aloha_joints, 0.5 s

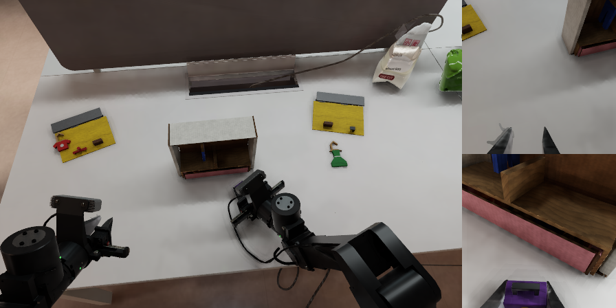R joints 25 132 60 54 -10 -4, 488 -43 14, 77 55 -33, 58 -81 0, 27. L joints -6 68 46 -14 2 4, 362 246 171, 77 -17 -62, -21 -98 0, 22. Camera 164 0 748, 51 -3 -86, -6 -100 0
[-0.113, 1.195, 0.805, -0.243, 0.033, 0.069, 0.25, 0.429, 2.298, 1.039, 0.943, -0.170, -0.068, 0.31]

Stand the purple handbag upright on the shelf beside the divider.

[-0.113, 1.195, 0.805, -0.243, 0.033, 0.069, 0.25, 0.437, 2.198, 1.036, 0.830, -0.142, -0.061, 0.18]
